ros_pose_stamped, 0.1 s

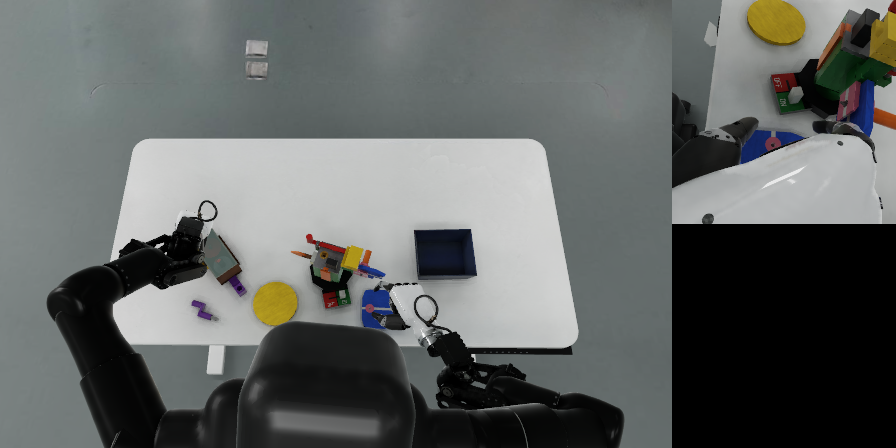R 295 -118 111, 21 72 -66, 97 -7 24, 44, tips -18 110 204, -18 177 219, -32 110 174, -53 115 167, -72 125 156. L 449 301 89, -26 1 -97, 97 -3 -26, 0, tips 30 123 189, 32 159 196, 39 126 149, 60 131 142, 82 135 135. Camera 15 -40 1221, 40 1 -92, -2 -100 -2
right_pose: {position: {x: 0.2951, y: -0.1184, z: 0.1110}, orientation: {x: -0.633, y: -0.654, z: -0.367, w: 0.192}}
right_gripper: {position: 0.0445}
right_thumb: {thumb_x: -0.0179, thumb_y: 0.1096, thumb_z: 0.2036}
right_index: {index_x: -0.0180, index_y: 0.1774, index_z: 0.2193}
right_middle: {middle_x: -0.0316, middle_y: 0.1097, middle_z: 0.1740}
right_ring: {ring_x: -0.0529, ring_y: 0.1152, ring_z: 0.1671}
right_little: {little_x: -0.0720, little_y: 0.1250, little_z: 0.1564}
left_pose: {position: {x: 0.4488, y: 0.3008, z: 0.0891}, orientation: {x: -0.711, y: -0.691, z: 0.088, w: 0.094}}
left_gripper: {position: 0.0000}
left_thumb: {thumb_x: 0.0304, thumb_y: 0.1226, thumb_z: 0.1886}
left_index: {index_x: 0.0322, index_y: 0.1587, index_z: 0.1963}
left_middle: {middle_x: 0.0387, middle_y: 0.1263, middle_z: 0.1485}
left_ring: {ring_x: 0.0603, ring_y: 0.1307, ring_z: 0.1418}
left_little: {little_x: 0.0815, little_y: 0.1345, little_z: 0.1354}

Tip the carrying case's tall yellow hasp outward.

right_pose: {position: {x: 0.2928, y: -0.1101, z: 0.0989}, orientation: {x: -0.634, y: -0.656, z: -0.364, w: 0.189}}
right_gripper: {position: 0.0414}
right_thumb: {thumb_x: -0.0178, thumb_y: 0.1087, thumb_z: 0.2039}
right_index: {index_x: -0.0180, index_y: 0.1775, index_z: 0.2192}
left_pose: {position: {x: 0.4494, y: 0.3007, z: 0.0895}, orientation: {x: -0.711, y: -0.691, z: 0.088, w: 0.095}}
left_thumb: {thumb_x: 0.0302, thumb_y: 0.1218, thumb_z: 0.1888}
